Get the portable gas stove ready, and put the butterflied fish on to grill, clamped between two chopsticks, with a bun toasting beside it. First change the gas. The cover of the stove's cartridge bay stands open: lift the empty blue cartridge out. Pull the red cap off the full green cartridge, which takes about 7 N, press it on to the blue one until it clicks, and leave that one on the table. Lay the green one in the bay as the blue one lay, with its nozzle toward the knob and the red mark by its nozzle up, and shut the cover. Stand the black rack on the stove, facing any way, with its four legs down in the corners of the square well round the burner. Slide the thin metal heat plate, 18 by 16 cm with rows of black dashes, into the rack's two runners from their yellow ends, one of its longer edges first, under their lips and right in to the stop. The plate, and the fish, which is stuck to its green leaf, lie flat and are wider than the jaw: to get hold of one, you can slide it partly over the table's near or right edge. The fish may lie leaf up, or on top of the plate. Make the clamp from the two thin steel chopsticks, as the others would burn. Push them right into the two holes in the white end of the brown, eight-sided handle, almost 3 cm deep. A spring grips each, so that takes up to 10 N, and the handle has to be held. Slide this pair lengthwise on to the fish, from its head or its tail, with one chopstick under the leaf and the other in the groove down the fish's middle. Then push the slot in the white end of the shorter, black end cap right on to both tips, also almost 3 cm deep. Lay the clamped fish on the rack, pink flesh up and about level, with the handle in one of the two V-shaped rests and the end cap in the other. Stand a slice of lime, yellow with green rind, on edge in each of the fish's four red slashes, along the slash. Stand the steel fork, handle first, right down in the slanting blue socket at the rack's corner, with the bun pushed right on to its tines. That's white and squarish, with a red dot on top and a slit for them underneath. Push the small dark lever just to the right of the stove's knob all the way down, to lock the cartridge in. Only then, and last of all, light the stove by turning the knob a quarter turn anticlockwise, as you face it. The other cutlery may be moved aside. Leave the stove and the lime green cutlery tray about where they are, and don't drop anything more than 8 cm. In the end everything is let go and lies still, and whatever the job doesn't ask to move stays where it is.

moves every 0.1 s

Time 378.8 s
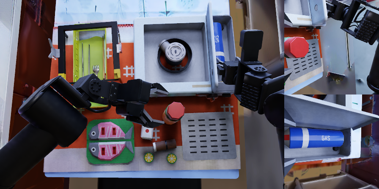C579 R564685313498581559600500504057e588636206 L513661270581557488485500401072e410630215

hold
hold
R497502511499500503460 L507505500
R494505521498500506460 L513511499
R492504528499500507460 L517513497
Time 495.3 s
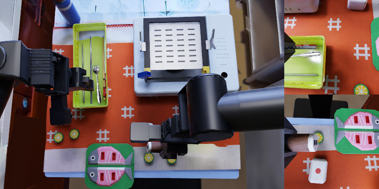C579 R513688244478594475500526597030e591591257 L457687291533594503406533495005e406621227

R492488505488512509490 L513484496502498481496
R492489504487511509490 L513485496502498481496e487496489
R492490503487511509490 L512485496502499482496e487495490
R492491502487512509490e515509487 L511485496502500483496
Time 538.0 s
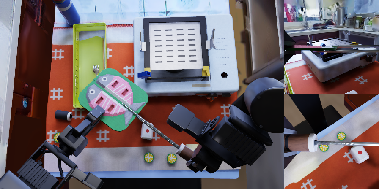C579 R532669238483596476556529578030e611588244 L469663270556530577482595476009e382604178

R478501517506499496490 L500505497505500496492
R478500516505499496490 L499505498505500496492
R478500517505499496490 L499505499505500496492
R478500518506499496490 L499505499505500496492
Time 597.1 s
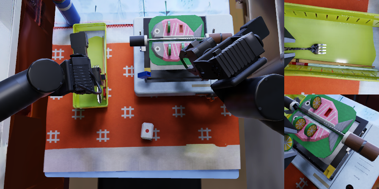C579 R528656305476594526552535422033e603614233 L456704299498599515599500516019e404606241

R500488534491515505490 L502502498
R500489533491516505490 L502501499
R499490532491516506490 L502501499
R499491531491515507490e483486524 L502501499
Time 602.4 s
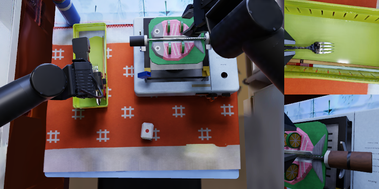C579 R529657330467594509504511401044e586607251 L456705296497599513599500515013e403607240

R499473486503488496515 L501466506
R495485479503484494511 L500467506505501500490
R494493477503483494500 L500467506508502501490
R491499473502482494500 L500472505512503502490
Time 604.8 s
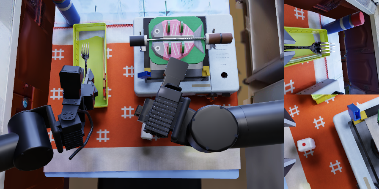C579 R504668264493600503594508468057e591598254 L454674300498559581599511495013e386604221

R493523478507487494500 L499489502511503502490
R494519479505490495500 L499492501508502501490
R495522481505491495500e479498509 L499494500508502501490
R495526483507490495500e475498510 L498491503510502502490e500505491
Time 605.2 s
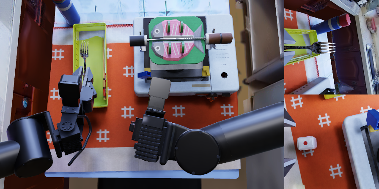C579 R501677257498599512598504482057e584599257 L455670300500547588599514493013e386604218

R498524485506490495500 L498494501508502502490
R500522493503495497500 L498497501504500501490
R500521499 L498499502
R501519499501499499500 L499498503
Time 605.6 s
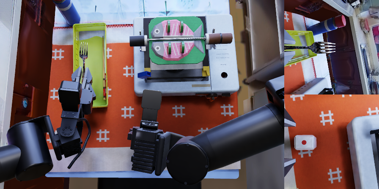C579 R501685255501599517599501489057e578601258 L454670300500543590598516492013e386606217

R500515499e492500502 L500497503
R500513499e492499503 L500497503
R501509501 L500497503
R501508501 L500497503
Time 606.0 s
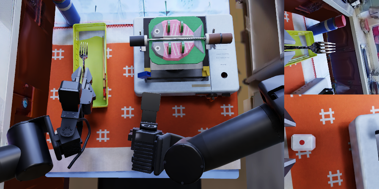C579 R501690255501599517599501490057e576601258 L454670300500543590598516492013e386606217

R500507500500499499500 L500497503
R500507499 L500498503
R500507499 L500498502
R501507499
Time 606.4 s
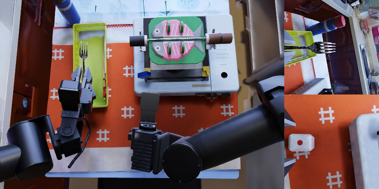C579 R501692255502598517600500491057e575602258 L454669300500543590598516493013e386606217

R500505499
R500502499
hold
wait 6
R501510501
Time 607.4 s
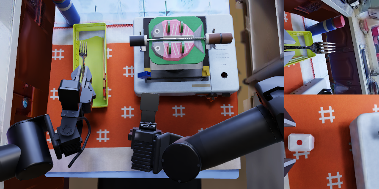C579 R501693255501599517600500491057e575603258 L454669300500542591599516493013e386606217

R501518503
R502521504
R501518504
R501515503e501511493
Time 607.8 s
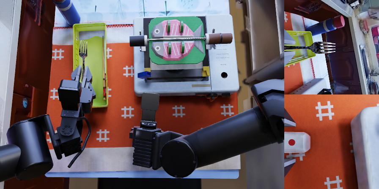C579 R501701257501599517600500491057e574605256 L454669300500542591599516493013e386606217

R500508502e503510493
R501506501
R501507503
R501507504
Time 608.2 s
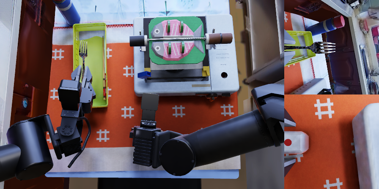C579 R501703257502599517600500491057e574608254 L454669300500542591599516493013e386606217

R501507503
R500507502
R500507501e502508494
R500505501e503508494
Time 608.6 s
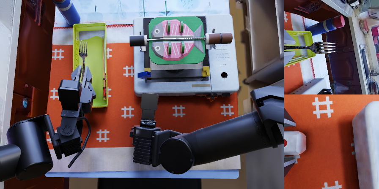C579 R501706257501599517600500491057e574610253 L454669300500542591599516493013e386606217

R501503501500501500460
R501501502501501500460
R501500502501501500460
R501500502500501500460
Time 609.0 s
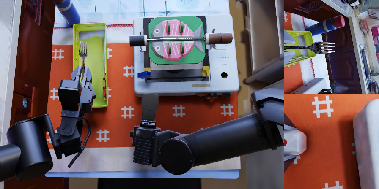C579 R501706258501598517600500491040e575611252 L454669300500542591599516493013e386606217

R501500502500500500460
R501500502500500500460
R501500502
R501500502
R501500502
R501500502
R501500502
R501500502
R501500502
hold
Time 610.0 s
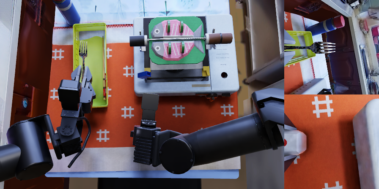C579 R501706258501599517600500491040e575610253 L454669300500542591599516493013e386606217

hold
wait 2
R502485500
R504470500501498500490
R502461500502497502490
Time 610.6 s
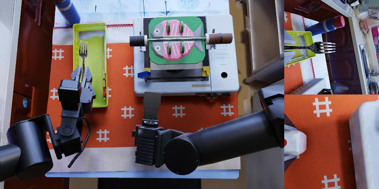C579 R503700258502598518600500492040e578607254 L454669300500542591599516493013e386606217

R500474500
R509479500502494503490
R519476500504490504490
R525474501505489504490
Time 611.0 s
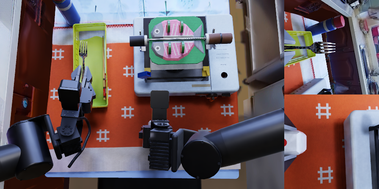C579 R508690258495597522600504501040e588600255 L454669300500542591599516493013e386606217

R525475499505488504490
R526475499505487504490
R525477500504489504490
R525476501505489504490e540477481 L512496499504502504490
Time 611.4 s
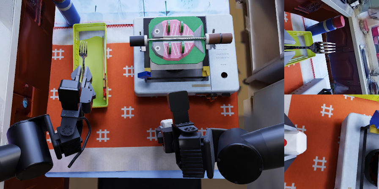C579 R518681259485595527598510519040e603589251 L454668301499541591598517493013e386606217

R526475500505488504490e542477475 L523492498507503509490
R524477500504490504490 L529493496507504509490
R524476502505490504490 L530491497507504509490
R526475501506488504490 L531491497508503510490
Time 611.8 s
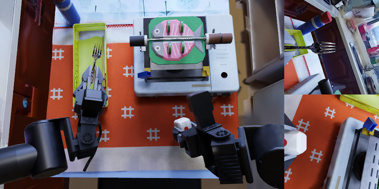C579 R528672259475592530592513536040e618580240 L464665300498531595594532492013e392611221

R524478501505490504490 L530490497508503509490
R523477503505489504490 L531491497508504510490e519519503
R524474505506487505490 L533490497509504512490e522521501
R519479506506491504490 L526494496506503508490
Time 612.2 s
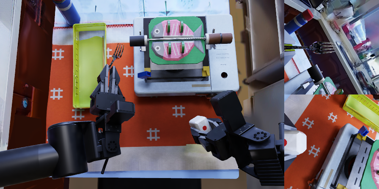C579 R538663260464588531584516552040e629572224 L475660299499519598588548492013e399618224

R517480509506491505490 L528494496506503508490
R517478508506486506490 L531491497509503512490
R515482510505491504490 L529492497507504508490e520518497
R512483513506492504490 L528492497507504508490e520519492
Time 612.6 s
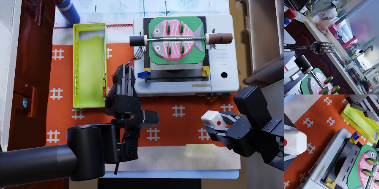C579 R544657262453583530573518566040e634570209 L486656298501507600580560495013e407623225

R511482514507487506490 L529493494508502511490
R510486513506491504490 L527494495506502508490
R508488514505492503490 L528494497506503508490e522514496
R505487514505489505490 L532492498508503510490e527517494
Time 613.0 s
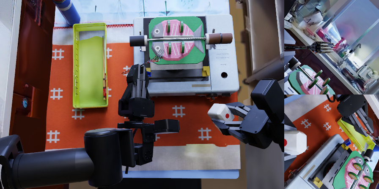C579 R547651267443577527560517578040e635571202 L497653297504496600570572500013e416628225

R506488516505491504490 L532497495505503508490
R504489518506489505490 L533502499503502505490
R502488522507486507490 L535505502503501504490e534514496
R502492517505491504490 L528503501502501502490e527513491
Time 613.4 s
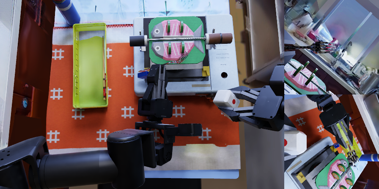C579 R549646275433570524546515588040e635571203 L509653297507491599564577502013e428633225

R499495516504491504490 L526510500
R495492521505486506490 L530512504
R498497517504490504490 L525508503
R496497519504490505490 L508512502e510506490
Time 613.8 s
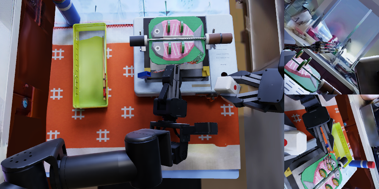C579 R548643282424563518532511594040e634569210 L518656298507491599564576502013e437636224

R493495523506485507490 L495520503e501506487
R495495527507485506490e489505534 L493519499
R495497522505487505490e489509528 L497508499
R494498518503490505490
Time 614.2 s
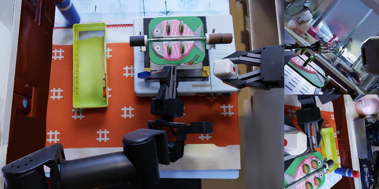C579 R547640292417555508512505599040e630570221 L516661299507492599564577502013e437637221

R496502509501494502490
R496500507502495502490
R495498507502494503490
R496499508502495502490 Le501503493
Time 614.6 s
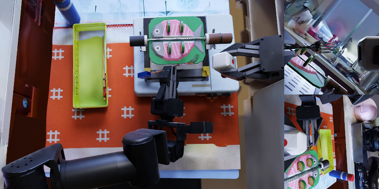C579 R546640296415552503505502600040e628572227 L516661299508491599564577502013e437637221

R496499507501496502490 Le501503493
R496499505501496502490 L500502498
R496499505501496502490
R496499504501496502490
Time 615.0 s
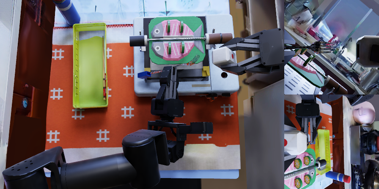C579 R546639299413550500500501600040e626572231 L517661299507492599564577502013e437638219

R495499504502496502490
R496500503501497501490
R497501500
R497500499
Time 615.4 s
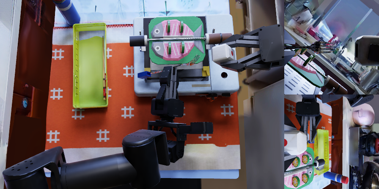C579 R546639300413549498498499600040e624573233 L517661299507492599564577502013e437638219

R496500498
R496500498
R496500498
R496500498
R496500498
R497500499
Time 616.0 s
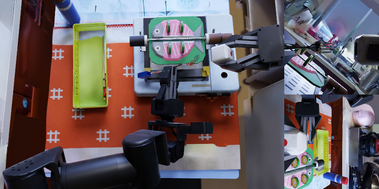C579 R545639300413549498497499600040e624573233 L517661299507492599564577502013e437638219

hold
hold
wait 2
L499502501
L497504501
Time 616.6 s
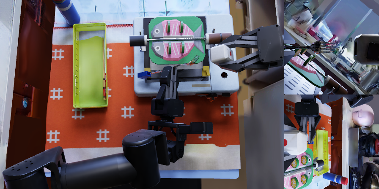C579 R545639300413549498497499600040e624573233 L517661299507492599564577502013e437638219

L496506501
L496507502
L497505501
L498502501
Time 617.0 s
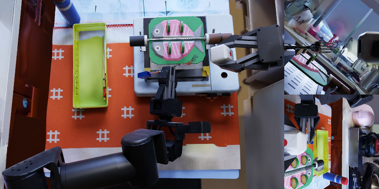C579 R545639300413549497497499600040e624573233 L516663299507492599564577502013e437638219

hold
hold
L497502500
L495503500
L494504500
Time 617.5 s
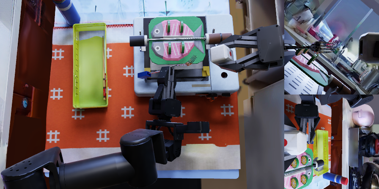C579 R545639300413549497497499600040e624573233 L515663299508491599565576502013e436638219

L494505500
L492507500
L500500500500500500490
L500500500
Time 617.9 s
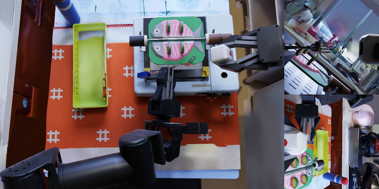C579 R545639300413549497497499600040e624573233 L515663299508491599565576502013e436638218

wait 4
L500499501
L501499501
L501498502
L500499502
L499500501
L500500500
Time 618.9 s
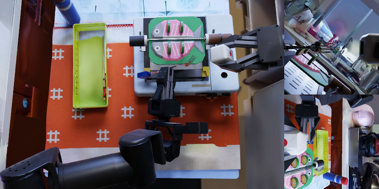C579 R545639300413549497497499600040e624573233 L515663299508491599565576502013e436638219

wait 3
L499500499
L498501499
L497502499
L497502499
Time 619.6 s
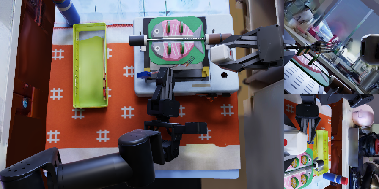C579 R545639300413549497497499600040e624573233 L514664299508491599565576502013e435637218

L496503499
L495504499
L496504499
L496504499
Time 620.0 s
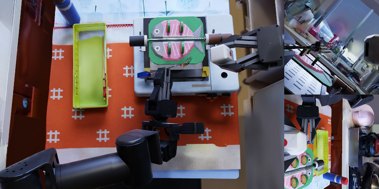C579 R545639300413549497497499600040e624573233 L512665299508491599565576502013e434637218

L496504499
L495505499
L495505499e498502493
L495505499e498502493
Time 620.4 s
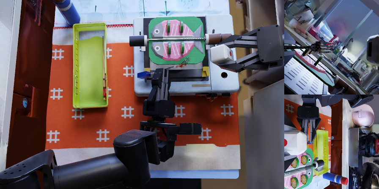C579 R545639300413549497497499600040e624573233 L511666299508491599565576502013e433638217

L494506499
L495505499
L495505500
L495504500
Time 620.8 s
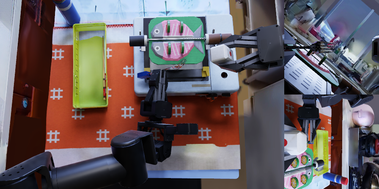C579 R545639300413549497497499600040e624573233 L509668298508491599565576502013e432638216

L496503500
hold
hold
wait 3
R491507500
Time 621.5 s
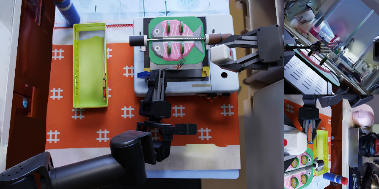C579 R544639300413549498497499600040e624573233 L509668298508491599565576502013e432638216

R482514500500500499490
R487511499
R489511498
R488512499500499499490
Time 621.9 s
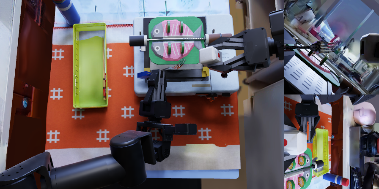C579 R538643300413549498497499600040e622575236 L509668298508491599565576502013e432638216

R486513499
R493507500
R495506500
R495506500500500498490
